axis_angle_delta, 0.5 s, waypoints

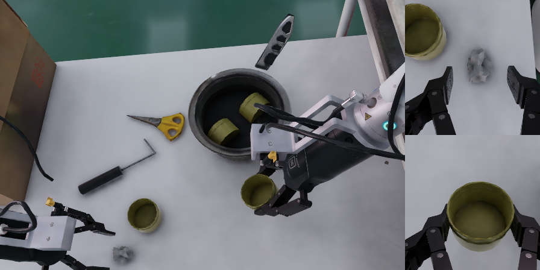R 335 4 94, -14 56 -81, 99 6 -13, 61. L 230 291 51, 2 -54 -84, -100 -4 0, 59. Camera 149 -2 701, 44 17 -88, 8 -99 -15

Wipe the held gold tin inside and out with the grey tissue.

right position: 0.0 0.0 0.0; gripper: 5.0
left position: -0.2 -0.8 -3.2; rotation: -0.13 0.93 -0.33 0.4; gripper: 3.6
